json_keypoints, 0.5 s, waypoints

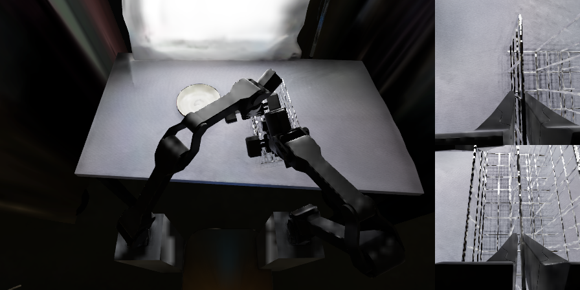R 277 -182 115, 61 -1 -79, 12 -99 11, 0. L 406 -122 89, 44 -10 -89, 15 -97 19, 3. Camera -147 -9 850, 48 1 -88, -1 -100 -2
{"right": {"points": [203.4, -181.0, 209.9, 275.7, -172.3, 114.0, 278.2, -192.5, 116.2]}, "left": {"points": [353.2, -109.8, 196.2, 407.5, -133.5, 91.2, 404.1, -111.2, 86.9]}}

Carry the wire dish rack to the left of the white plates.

{"right": {"points": [192.0, -173.9, 211.0, 265.7, -174.5, 115.8, 265.7, -194.4, 118.1]}, "left": {"points": [349.1, -122.0, 196.6, 400.1, -150.7, 91.4, 399.4, -131.1, 87.6]}}
